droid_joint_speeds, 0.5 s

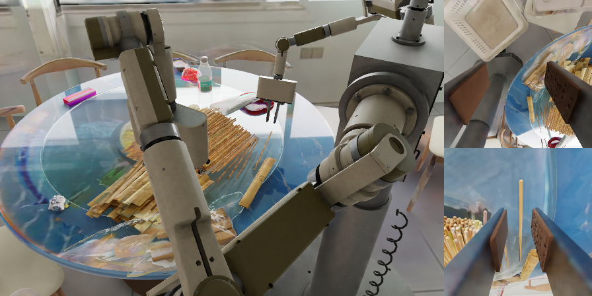R joints -20 30 -89 99 66 104, 434 -361 103, -5 32 -94, -99 -17 0, 24. L joints -34 13 -110 68 -118 56, 293 470 459, -2 -3 -100, 100 -9 -1, 58. Camera -47 888 938, 40 -70 -60, -87 -50 0

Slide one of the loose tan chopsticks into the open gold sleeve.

[-0.12, 0.03, 0.09, 0.03, -0.11, -0.14, 0.72, 0.00, 0.00, 0.00, 0.00, 0.00, 0.00, 0.32]
